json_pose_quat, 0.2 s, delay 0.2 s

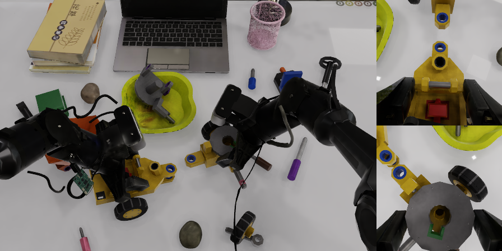R 406 -129 74, 19 43 -88, 90 -43 -1, 74. L 349 58 79, 17 -52 -84, -95 -32 0, 54. Camera 6 -37 726, 56 -1 -83, -1 -100 0
{"right": {"position": [0.406, -0.129, 0.074], "rotation": [0.135, -0.822, -0.516, -0.202], "gripper": 0.074}, "left": {"position": [0.349, 0.058, 0.079], "rotation": [0.166, 0.780, -0.558, 0.230], "gripper": 0.054}}

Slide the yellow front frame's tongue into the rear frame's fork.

{"right": {"gripper": 0.032}, "left": {"position": [0.348, 0.060, 0.080], "rotation": [0.182, 0.773, -0.553, 0.252], "gripper": 0.047}}
